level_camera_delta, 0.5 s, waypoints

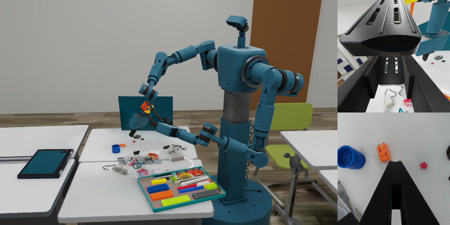R -228 801 1804, -49 87 9, 46 17 87, 0. L -74 622 1534, -78 -6 63, 55 41 73, 24. Camera 876, 0 34 94, 100 0 0

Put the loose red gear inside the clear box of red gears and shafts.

R505483520500500500532 L500500500500500500476
